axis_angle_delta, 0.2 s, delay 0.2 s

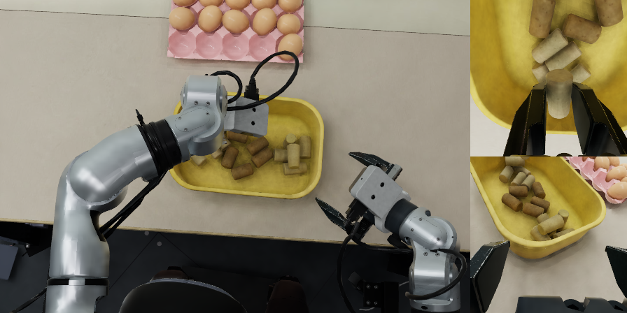R 275 -159 100, 49 71 -50, 86 -50 13, 82. L 331 46 73, 2 1 -100, -100 -6 -2, 18. Camera 85 -27 904, 25 3 -97, 13 -99 0

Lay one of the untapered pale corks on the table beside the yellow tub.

left position: -0.1 0.1 1.5; rotation: 0.13 0.04 -0.99 8.5; gripper: 0.6
